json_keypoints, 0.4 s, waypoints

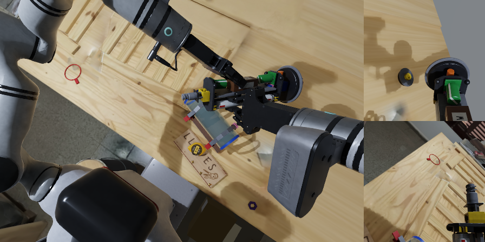R 357 -92 388, 9 73 -68, 69 44 57, 15. L 402 -69 397, 12 -81 -58, -29 -59 76, 30. Camera 228 -95 763, 11 19 -97, 54 -84 -10
{"right": {"points": [346.8, -179.5, 469.4, 345.3, -99.9, 377.8, 369.7, -84.3, 397.7]}, "left": {"points": [387.4, 27.5, 466.7, 394.7, -83.9, 416.1, 409.3, -54.7, 378.5]}}

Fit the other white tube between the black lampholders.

{"right": {"points": [323.9, -193.4, 447.8, 351.5, -96.9, 381.2, 363.4, -91.9, 396.5]}, "left": {"points": [386.8, 26.3, 467.9, 398.2, -76.6, 406.5, 404.0, -65.0, 391.3]}}
